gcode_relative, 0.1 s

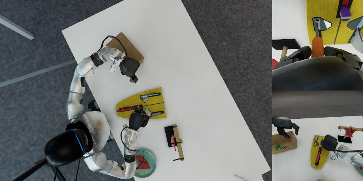R 304 -59 109, 57 -19 -80, 30 95 -1, 23, tips -23 66 121, -23 104 122, -53 48 55. L 300 184 202, -37 -26 -89, 38 -92 11, 38, tips 26 58 122, 30 113 119, 58 47 55. Camera 298 64 1049, 2 4 -100, 92 -40 0

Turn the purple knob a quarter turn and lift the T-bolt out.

T1 G91 G1 X-0.3 Y-0.7 Z4.9 A0.0 B0.0 C0.0 S0.0
T2 G91 G1 X-0.1 Y-10.3 Z-7.5 A1.1 B-1.1 C2.0 S35.1
